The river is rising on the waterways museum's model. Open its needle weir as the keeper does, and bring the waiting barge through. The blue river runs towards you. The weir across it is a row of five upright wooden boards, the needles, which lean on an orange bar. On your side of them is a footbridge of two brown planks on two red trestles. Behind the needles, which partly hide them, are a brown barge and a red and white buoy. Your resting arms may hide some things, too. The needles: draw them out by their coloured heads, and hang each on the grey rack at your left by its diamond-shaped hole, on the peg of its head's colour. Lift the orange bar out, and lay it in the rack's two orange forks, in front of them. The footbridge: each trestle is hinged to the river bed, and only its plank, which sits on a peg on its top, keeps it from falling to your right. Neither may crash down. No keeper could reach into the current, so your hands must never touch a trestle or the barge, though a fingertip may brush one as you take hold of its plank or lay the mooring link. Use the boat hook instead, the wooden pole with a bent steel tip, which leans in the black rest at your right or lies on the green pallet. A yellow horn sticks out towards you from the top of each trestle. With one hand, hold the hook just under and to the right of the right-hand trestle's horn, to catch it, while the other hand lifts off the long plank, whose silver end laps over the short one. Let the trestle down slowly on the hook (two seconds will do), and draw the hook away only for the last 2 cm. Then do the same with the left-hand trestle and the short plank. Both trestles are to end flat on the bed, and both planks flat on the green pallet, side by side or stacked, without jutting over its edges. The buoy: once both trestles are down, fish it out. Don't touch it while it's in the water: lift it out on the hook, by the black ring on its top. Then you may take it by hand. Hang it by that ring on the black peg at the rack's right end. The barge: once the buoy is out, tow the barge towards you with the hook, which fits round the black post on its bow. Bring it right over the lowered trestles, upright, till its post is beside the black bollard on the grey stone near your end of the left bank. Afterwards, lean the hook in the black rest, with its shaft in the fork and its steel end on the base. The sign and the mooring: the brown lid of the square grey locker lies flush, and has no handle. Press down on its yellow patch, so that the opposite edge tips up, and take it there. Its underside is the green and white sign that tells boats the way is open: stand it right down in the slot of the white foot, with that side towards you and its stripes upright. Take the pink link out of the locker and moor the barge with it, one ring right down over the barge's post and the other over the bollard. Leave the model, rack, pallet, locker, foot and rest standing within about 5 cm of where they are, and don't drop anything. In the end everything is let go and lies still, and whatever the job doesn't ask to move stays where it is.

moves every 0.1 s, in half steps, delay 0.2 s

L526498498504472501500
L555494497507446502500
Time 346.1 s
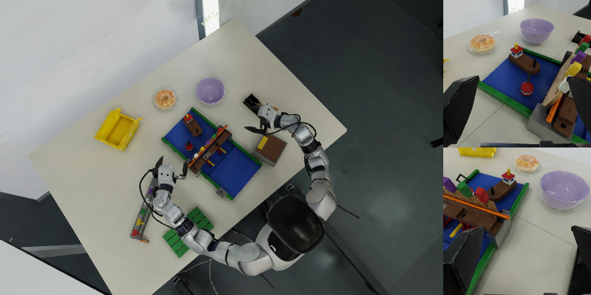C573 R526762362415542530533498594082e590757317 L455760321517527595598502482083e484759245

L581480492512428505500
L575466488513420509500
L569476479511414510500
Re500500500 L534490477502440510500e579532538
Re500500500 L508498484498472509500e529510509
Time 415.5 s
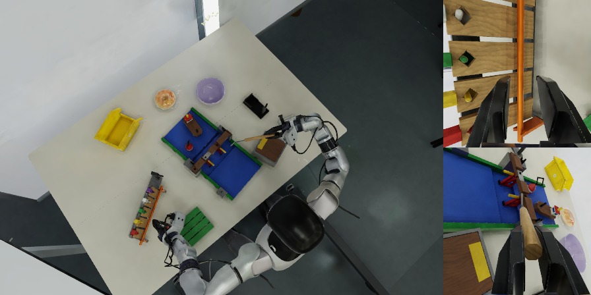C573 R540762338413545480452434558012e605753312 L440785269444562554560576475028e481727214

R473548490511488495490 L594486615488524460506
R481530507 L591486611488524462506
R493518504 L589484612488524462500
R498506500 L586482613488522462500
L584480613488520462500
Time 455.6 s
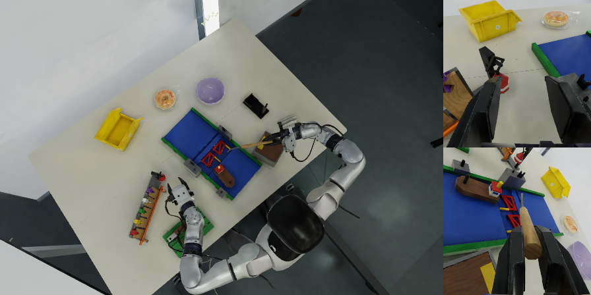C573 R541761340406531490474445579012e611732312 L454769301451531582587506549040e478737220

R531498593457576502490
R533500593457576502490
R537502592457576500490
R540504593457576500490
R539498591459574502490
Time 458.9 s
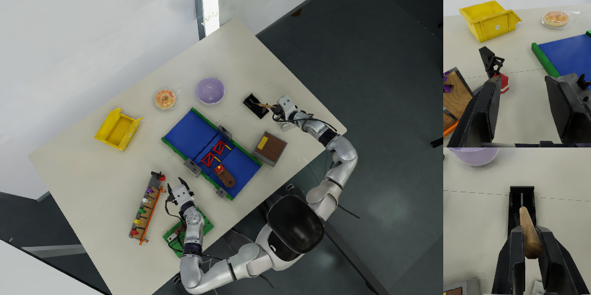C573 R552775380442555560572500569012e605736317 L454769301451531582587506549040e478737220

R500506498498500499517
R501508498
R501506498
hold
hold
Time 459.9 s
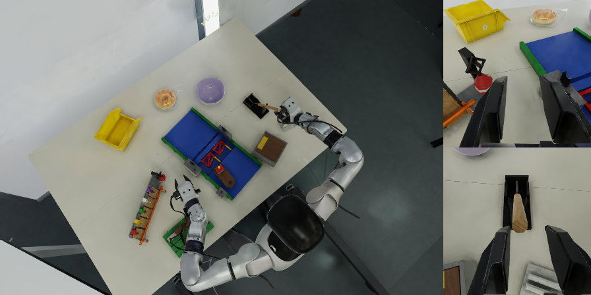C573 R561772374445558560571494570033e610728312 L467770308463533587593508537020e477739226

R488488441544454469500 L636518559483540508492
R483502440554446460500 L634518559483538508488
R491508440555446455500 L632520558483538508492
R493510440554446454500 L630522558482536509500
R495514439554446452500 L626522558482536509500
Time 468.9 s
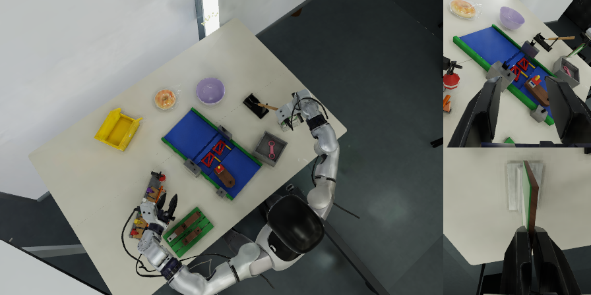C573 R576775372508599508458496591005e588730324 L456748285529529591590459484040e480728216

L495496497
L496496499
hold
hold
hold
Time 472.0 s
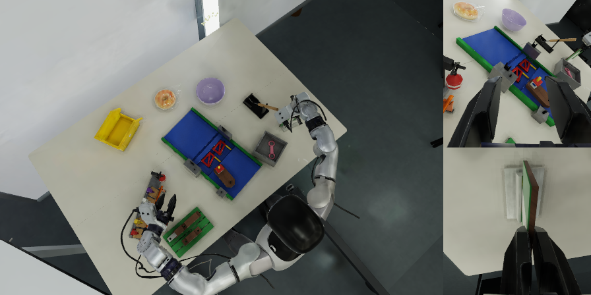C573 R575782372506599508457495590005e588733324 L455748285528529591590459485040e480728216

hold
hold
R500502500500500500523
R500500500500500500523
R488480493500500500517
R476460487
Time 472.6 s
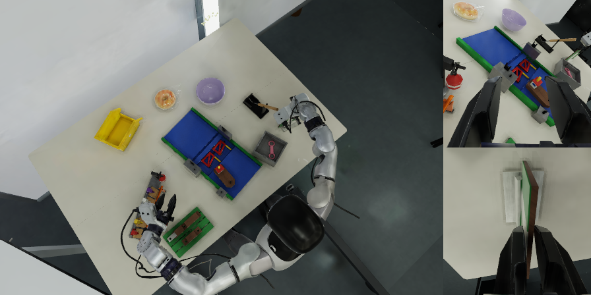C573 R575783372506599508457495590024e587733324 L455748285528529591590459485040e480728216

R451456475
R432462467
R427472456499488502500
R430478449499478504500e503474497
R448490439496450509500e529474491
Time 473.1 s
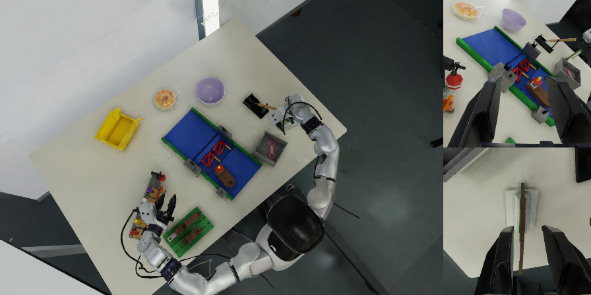C573 R564776367505600508456495589027e589730323 L455748285528529591590459485040e480728216

R469502432495430514500
R478512427488414511500
R471510425488408509500
R472506427489408505500
R478504429494410500500
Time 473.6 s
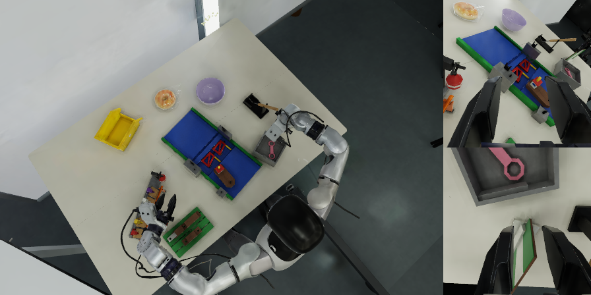C573 R558777351496600500415497552027e595727322 L455748285528529591590459485040e480728216

R480516437497420497500
R487528446500428494500
R492548469501456496500
R494562485501478498500e489512505
R498542499e493506504
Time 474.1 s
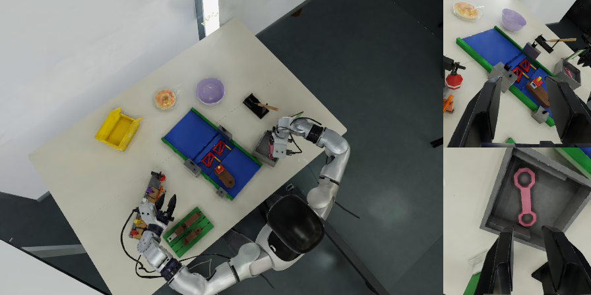C573 R555784339500600495400500504027e595728322 L455748285528529591590459485040e480728216

R500520502
R497504503
R497500503
R497500503
R497498503
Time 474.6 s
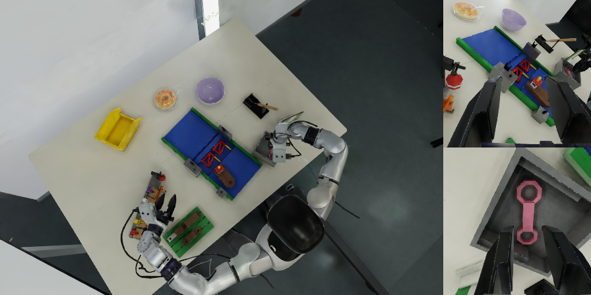C573 R555788339500600496400500503027e594729322 L455748285528529591590459485040e480728216

hold
hold
hold
hold
hold
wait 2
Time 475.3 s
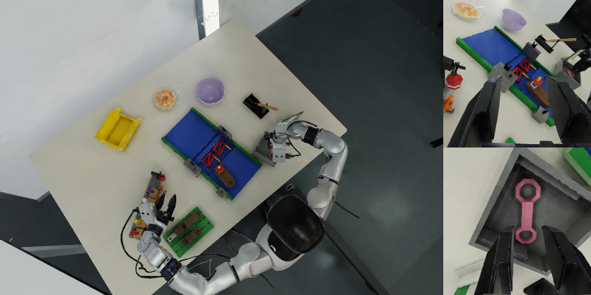C573 R554788339500600496400500503027e594730322 L455748285528529591590459485040e480728216

R498520500
R498540500
R500548500
R505542503
R505526503
R504512501
R504504499500502500479
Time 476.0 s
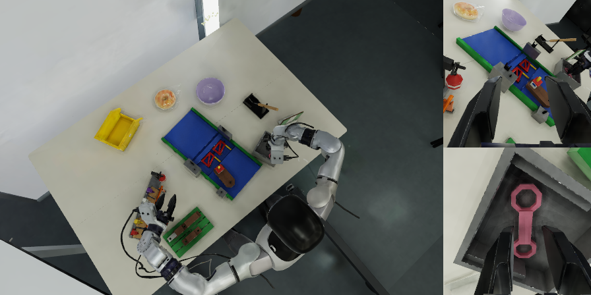C573 R554795340500600497400500502027e593733323 L455748285528529591590459485040e480728216

R504504499500502498479
R504504499500500498490
R506504499
R503504497
R503504497
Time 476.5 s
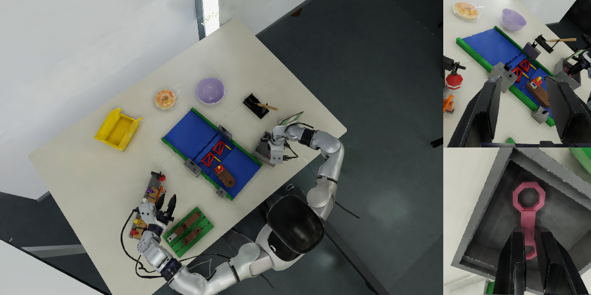C573 R554795340499600497400499503011e593732323 L455747285528529591590459485040e480728216

R504482499
R506460499
R497426495498502500490
R485404489499504504490
R443424454499520504490
R409456424499536504490
R385478401497546503490
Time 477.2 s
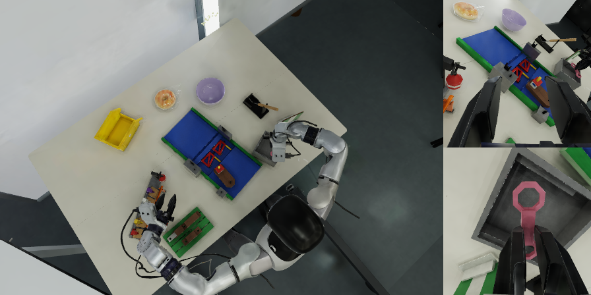C573 R552782338501600498400501507011e590729323 L455747285528529591590459485040e480728216

R385482401499552502490
R385484403498556500490
R388484406500558500490e355486480
R389484410500558500490e354484458
R395488419502560500490
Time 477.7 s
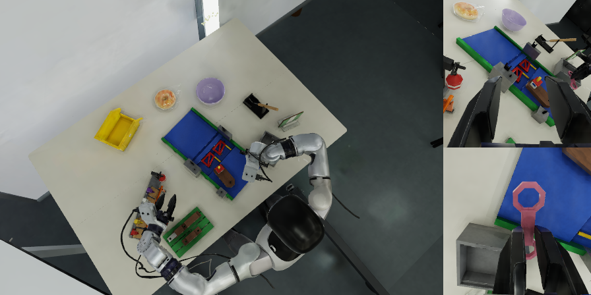C573 R524779313499600496407500537011e569729322 L455747285528529591590459485040e480728216

R412504435500552500490
R424508451500544502490
R454526480501530504490
R477542498501516504490
R491530506501506504490
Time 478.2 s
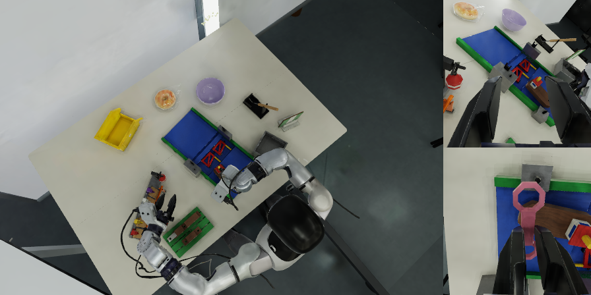C573 R506783298500600497424502565011e545731311 L455747285528529591590459485040e480728216

R491508504
R490496502
R492496500
R492496502
R494494501
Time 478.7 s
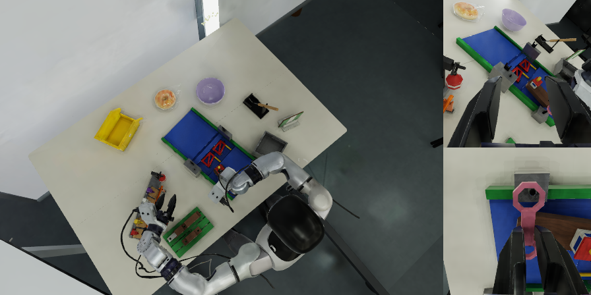C573 R506787298500600497426502567011e544734310 L455747285528529591590459485040e480728216

R494496500
R496496499
R496496501
R498496500
hold
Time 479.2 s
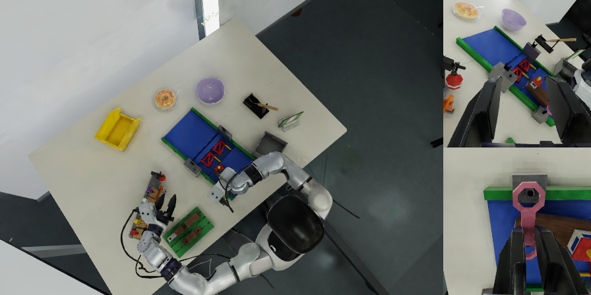C573 R505786298499600497425501566011e544734310 L455747285528529591590459485040e480728216

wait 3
R500502502500502500490
R499506504502504500490
R499514504
R500524502
R504530499
R504530499
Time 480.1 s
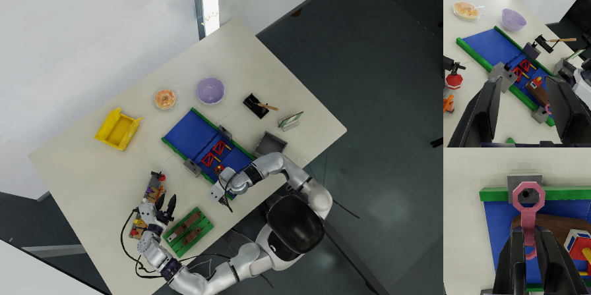C573 R504787299498600498426500568011e544735309 L455747285528529591590459485040e480728216

R502530500
R501530498
R503522497
R503512497
R503506497
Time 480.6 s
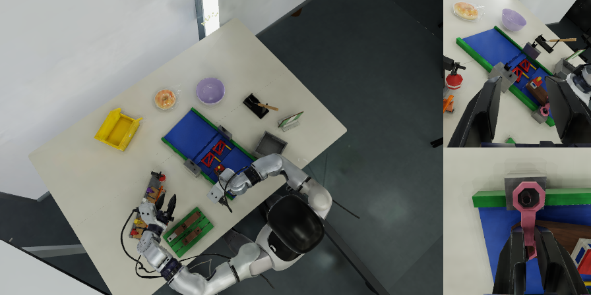C573 R505793299498600498427500568011e544738309 L455747285528529591590459485040e480728216

R503506497
R503506497
R503506497
R503506497
R501504498
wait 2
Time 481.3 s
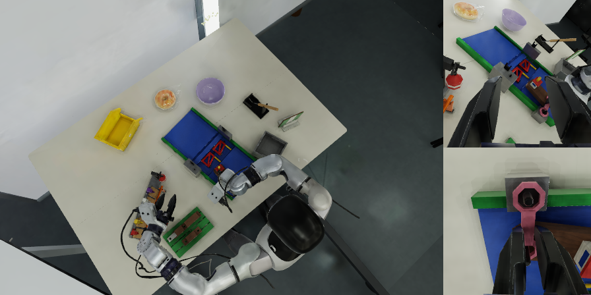C573 R505793299498600498427500568011e544739309 L455747285528529591590459485040e480728216

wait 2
R500500500500500500514
R500500500500500500511
R500478500500500500508
R500456500
R502430500
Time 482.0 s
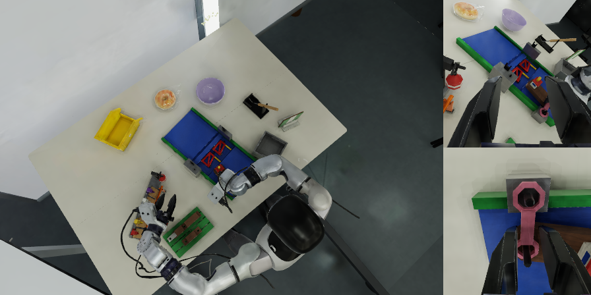C573 R504792299498600499426499567021e544736309 L455747285528529591590459485040e480728216

R504420499
R524420531499500502510
R544426563501500506510
R560444592504496509517
R564460593504490509513
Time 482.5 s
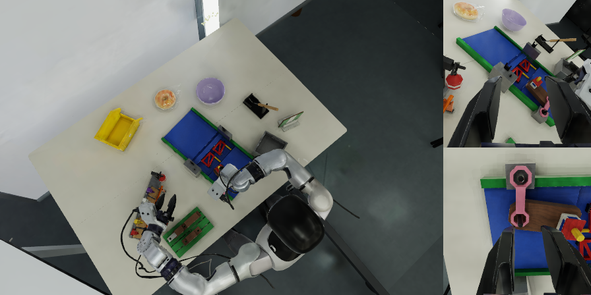C573 R509775309495600502427495569032e551727314 L455747285528529591590459485040e480728216

R556472583504490509514e592468537
R547480573506490507508e578474522
R525490535501492504500
R507496513
hold
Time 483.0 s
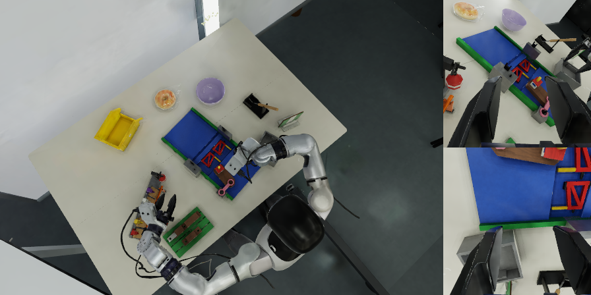C573 R520770325490599505425489565048e566721322 L455747285528529591590459485040e480728216

hold
hold
hold
hold
hold
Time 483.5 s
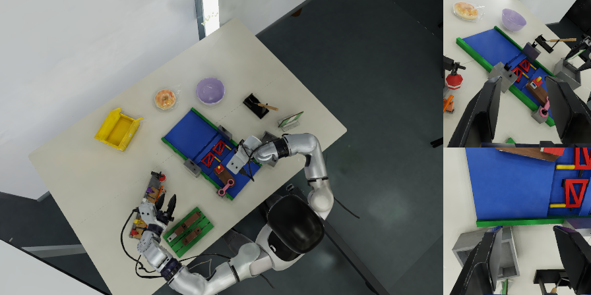C573 R520770325490599505424489564048e568721322 L455747285528529591590459485040e480728216

hold
hold
hold
hold
hold
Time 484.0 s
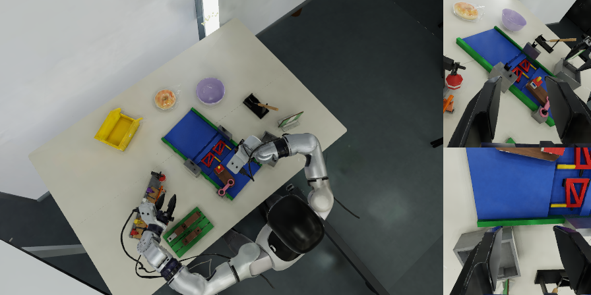C573 R520770325490599504424489564048e568721322 L455747285528529591590459485040e480728216

hold
hold
hold
hold
hold
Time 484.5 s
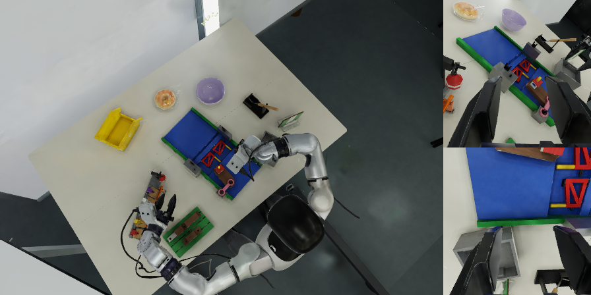C573 R520770325489599504424489564048e568721322 L455747285528529591590459485040e480728216

done
